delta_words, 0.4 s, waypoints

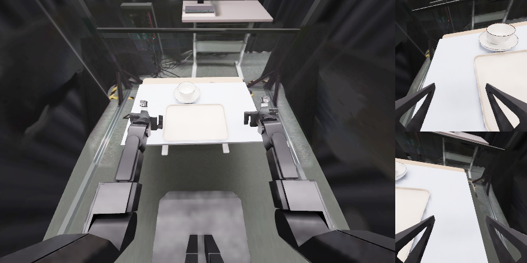R 299 493 399, 9 49 87, 98 -17 0, 99. L -241 516 388, -8 53 84, 99 15 1, 99. Base. Camera 630, 1 87 50, 100 -1 0

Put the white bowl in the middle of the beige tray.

L right 0 B521500500
